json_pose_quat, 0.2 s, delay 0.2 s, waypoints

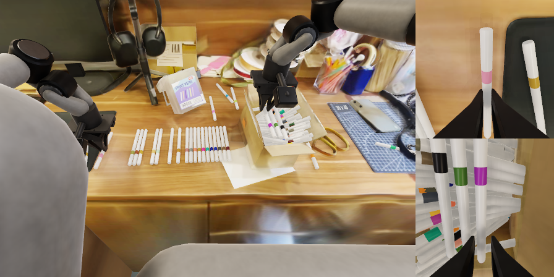R 518 -93 103, 0 4 -100, -6 100 4, 16. L 442 351 20, -2 1 -100, -3 100 1, 8. Base. Camera 65 59 441, 70 1 -71, 1 -100 0
{"right": {"position": [0.518, -0.093, 0.103], "rotation": [0.000, 0.029, -0.999, -0.019], "gripper": 0.016}, "left": {"position": [0.442, 0.351, 0.020], "rotation": [0.009, 0.017, -1.000, -0.004], "gripper": 0.008}, "base": [0.000, 0.000, 0.000]}

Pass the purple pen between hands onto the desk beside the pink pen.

{"right": {"position": [0.519, -0.093, 0.100], "rotation": [0.001, 0.029, -0.999, -0.014]}, "left": {"position": [0.444, 0.350, 0.018], "rotation": [0.001, 0.020, -1.000, 0.003], "gripper": 0.000}, "base": [0.000, 0.000, -0.001]}
